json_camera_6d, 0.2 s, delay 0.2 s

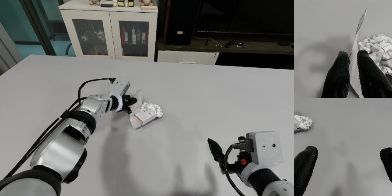R 211 114 368, -10 -40 91, 100 -4 9, 77. L -56 5 550, 55 -11 83, 78 42 -46, 11. Camera 451, 3 -72 -70
{"right": {"position": [0.211, 0.114, 0.368], "rotation": [-0.005, -0.915, -0.404, 0.995, -0.044, 0.089], "gripper": 0.077}, "left": {"position": [-0.056, 0.005, 0.550], "rotation": [0.296, -0.902, -0.316, 0.782, 0.418, -0.462], "gripper": 0.011}}

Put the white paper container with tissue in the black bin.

{"right": {"position": [0.211, 0.114, 0.368], "rotation": [-0.002, -0.914, -0.405, 0.995, -0.043, 0.090], "gripper": 0.078}, "left": {"position": [-0.055, 0.004, 0.549], "rotation": [0.245, -0.923, -0.295, 0.856, 0.349, -0.380], "gripper": 0.011}}
